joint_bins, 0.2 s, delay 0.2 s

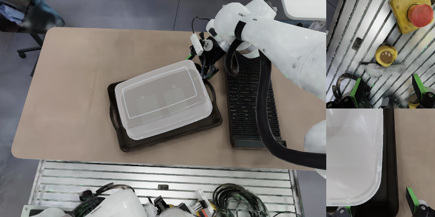R joints 16 35 1 -92 43 119 -119, 611 -90 168, -20 57 -79, 93 37 4, 88. L joints 6 -16 -90 -147 -27 144 -10, 68 -30 139, 0 -1 -100, -77 -64 1, 88. Camera 153 2 906, 36 2 -93, 5 -100 0

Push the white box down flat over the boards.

133 127 125 127 120 133 133 254 153 116 99 130 107 134 143 255
